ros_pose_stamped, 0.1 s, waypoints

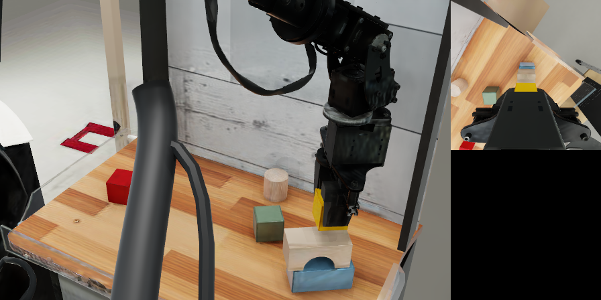R 290 -136 97, -2 2 -100, -82 -57 1, 28. Camera -136 -258 436, 74 40 -54, 48 -88 0
pose: {position: {x: 0.2903, y: -0.1361, z: 0.0972}, orientation: {x: -0.885, y: 0.465, z: 0.015, w: 0.005}}
gripper: {position: 0.0277}

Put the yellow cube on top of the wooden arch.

pose: {position: {x: 0.2925, y: -0.1391, z: 0.0939}, orientation: {x: -0.885, y: 0.465, z: 0.001, w: 0.000}}
gripper: {position: 0.0169}
